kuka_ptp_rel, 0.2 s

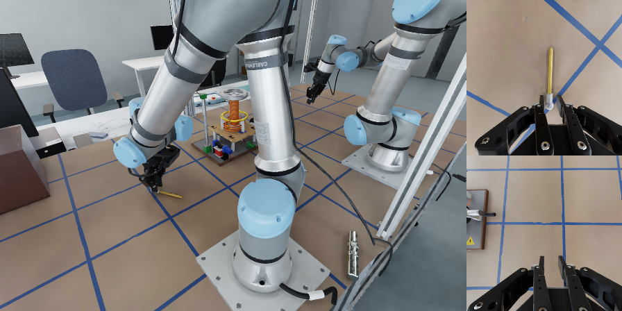R joints 60 -103 133 -135 -82 -30, 440 -426 157, 26 1 -97, 3 -100 0, 29. L joints -63 -100 -130 -36 91 171, 450 461 33, 4 4 -100, -58 81 1, 28. Camera -235 641 579, 66 -52 -54, -63 -78 -1

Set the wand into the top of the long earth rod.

R: GRIP(28.5)
L: PTP_REL {A1 0.00, A2 -0.42, A3 -0.10, A4 0.51, A5 0.00, A6 0.00}
L: GRIP(27.7)
